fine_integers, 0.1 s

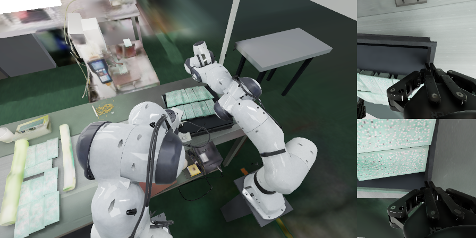R 749 -399 91, -14 -28 -95, 99 -11 -11, 8. L 462 -1 98, 34 -19 -92, 11 98 -16, 8. Camera -52 179 956, 55 -22 -81, -38 -93 0
74889,-39871,9104,22145,20163,-4423,770,46213,-58,9792,1147,27672,-2495,784

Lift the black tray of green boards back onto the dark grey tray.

74990,-39951,10969,22157,20186,-4464,941,45694,670,10990,1162,27874,-2411,952
